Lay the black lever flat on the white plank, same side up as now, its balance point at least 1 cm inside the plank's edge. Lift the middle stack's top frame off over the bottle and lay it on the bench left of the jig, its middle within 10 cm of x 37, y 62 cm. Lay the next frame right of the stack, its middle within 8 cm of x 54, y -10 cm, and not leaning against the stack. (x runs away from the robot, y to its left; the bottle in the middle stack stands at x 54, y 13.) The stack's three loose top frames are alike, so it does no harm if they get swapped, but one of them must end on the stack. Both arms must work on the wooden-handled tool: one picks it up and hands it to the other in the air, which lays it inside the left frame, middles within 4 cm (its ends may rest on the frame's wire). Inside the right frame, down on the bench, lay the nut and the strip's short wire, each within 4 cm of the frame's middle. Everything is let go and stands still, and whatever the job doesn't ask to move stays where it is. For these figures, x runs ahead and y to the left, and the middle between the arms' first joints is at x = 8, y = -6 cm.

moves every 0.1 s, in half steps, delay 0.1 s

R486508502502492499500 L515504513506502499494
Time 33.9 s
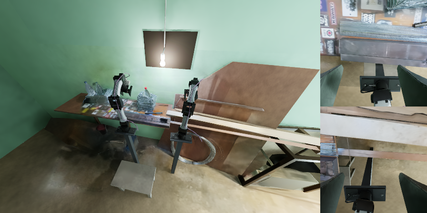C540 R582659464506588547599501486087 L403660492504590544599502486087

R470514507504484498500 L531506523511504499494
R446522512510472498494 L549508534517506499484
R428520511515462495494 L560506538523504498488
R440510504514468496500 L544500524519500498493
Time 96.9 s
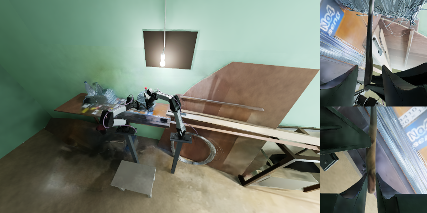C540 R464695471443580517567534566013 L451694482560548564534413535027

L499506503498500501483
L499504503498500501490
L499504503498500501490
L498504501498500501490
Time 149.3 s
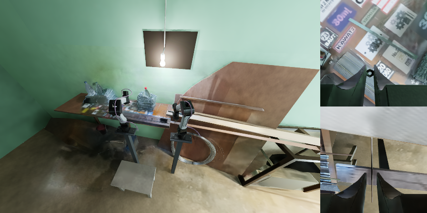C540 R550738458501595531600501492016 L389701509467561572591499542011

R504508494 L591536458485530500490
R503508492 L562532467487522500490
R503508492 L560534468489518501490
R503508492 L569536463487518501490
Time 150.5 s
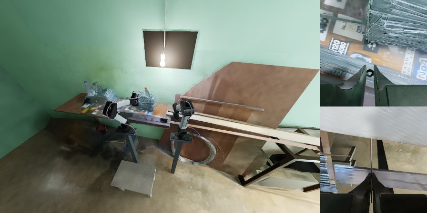C540 R551738458503595532600500492001 L426701499495564576600500507011

R498506492 L578522468491520504490
R498506492 L553522477491512504490
R498506492 L557516485495512503490
R498506492 L566516485495514504490
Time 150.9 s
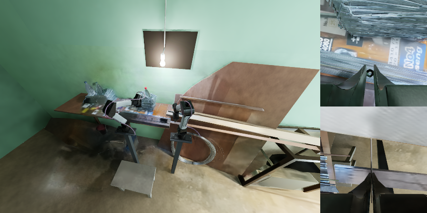C540 R551738458503595532600500492001 L437702494502565576600500497011

R498508492 L583518483495520504490
R498506492 L560518487495514504490
R500494491 L561518494497512504490
R499480489 L571518496499514503490
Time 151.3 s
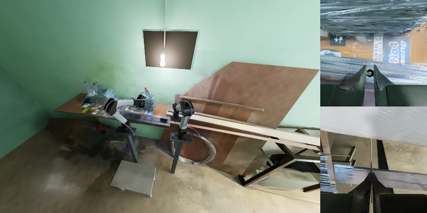C540 R551738458503595532600500492001 L448703492509566575599500488011

R498468490 L587520497499518503490
R496466502 L562522495497514504490
R492452517508500503500 L560524501500512504490
R492436521511500504500 L570524503502514504490
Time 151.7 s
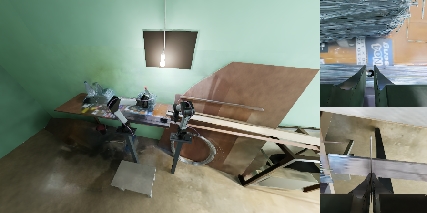C540 R551737453504597525600498492001 L460703492516564575598499480011

R491424528512500503500 L586528504500518504490
R491434533515500504500 L560530501499514507490
R487434535515500504500 L559530503501514506490
R482428528512500503500 L570530507501516506490
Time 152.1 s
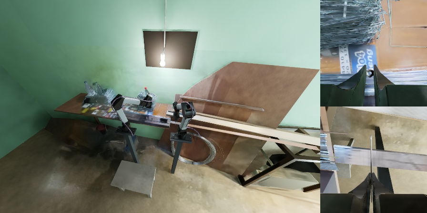C540 R551730453503597525600499492001 L471704494522562575596498474011

R478416533512500503500 L584534509503520507490
R478428534515502504500 L559536503501516511490
R478436534515502504500 L559538503501518511490
R477440526512502501500 L570536509502518510490
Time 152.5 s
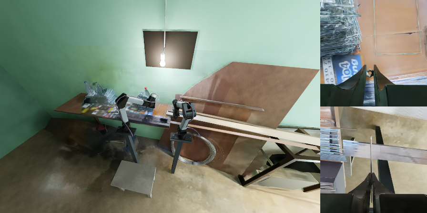C540 R550722454503597525600499492001 L483705497528559576595497468011

R475434527512502501500 L585540511502522508490
R480444529514502502500 L560542501501518511490
R489458527513504500500 L557548509499518512490
R494468520511504499500 L564550519500518509490
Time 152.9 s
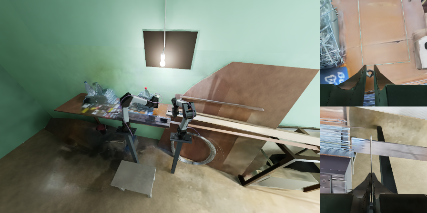C540 R547718455502597526600500493001 L493707500532557576593498463011

R494468520511502499500 L575558529500518509490
R496470520511502499500 L551558516498516510490
R496470520511502499500 L540562525496514511490
R498476514509502500500 L540564539498512510490
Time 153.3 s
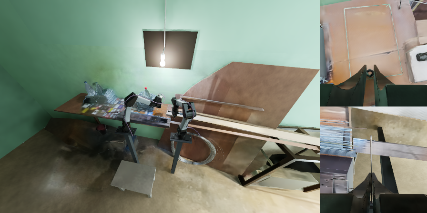C540 R546716456502596527600500492001 L503711505536555576591498458011

R500484509506502499500 L548572551498512510490
R500492504 L526570536494510511490
L520572539494508511490
L525566544495508509490
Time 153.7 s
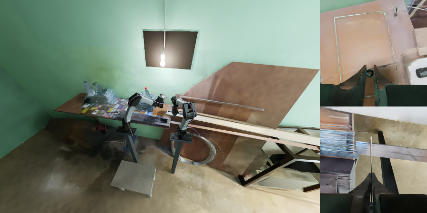C540 R546714458502595530600500491001 L510716512537555575590499456011

L526568545495508509490
L518572538494508511490
L513570527495508509490
L510566517495508509490
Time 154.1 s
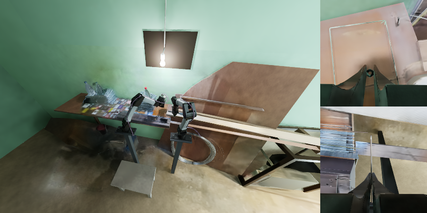C540 R546714458503595530600500491001 L514720520538554575590499456011

L506566513495506509490
L504564509495506509490
L500562504495506509490
L498562501493506510490
